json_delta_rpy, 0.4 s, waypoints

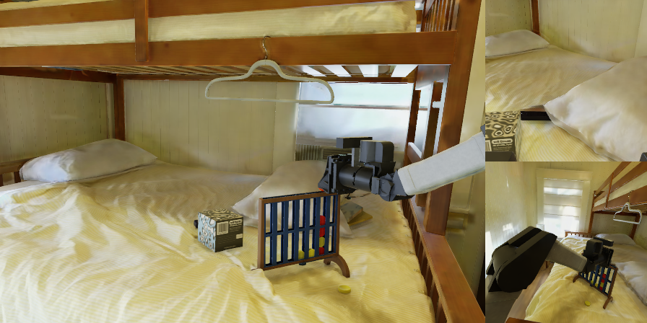R 584 -200 247, 93 -36 -7, -36 -93 1, 28. Camera 106 600 482, 70 -69 -19, -70 -72 3

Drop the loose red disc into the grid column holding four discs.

{"arm": {"position": {"x": 3.5, "y": -1.3, "z": -13.1}, "rotation": {"roll": 0.1, "pitch": 0.8, "yaw": 0.2}, "grip": 0.29}}
